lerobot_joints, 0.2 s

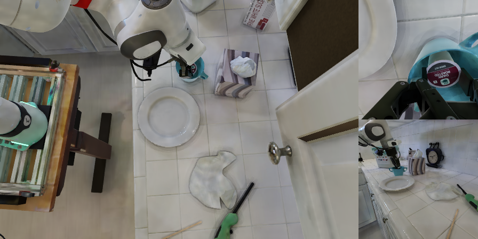R joints 30 16 -9 -123 -7 153 26, 590 211 54, 24 0 -97, -1 100 0, 48. Camera 574 -157 824, -1 23 -97, 100 6 0
{"j1.pos": 29.8, "j2.pos": 15.8, "j3.pos": -9.5, "j4.pos": -123.1, "j5.pos": -7.1, "j6.pos": 153.0, "j7.pos": 25.7, "grip.pos": 53}

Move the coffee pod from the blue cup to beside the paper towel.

{"j1.pos": 30.0, "j2.pos": 12.6, "j3.pos": -9.5, "j4.pos": -122.2, "j5.pos": -7.3, "j6.pos": 148.8, "j7.pos": 25.6, "grip.pos": 9}
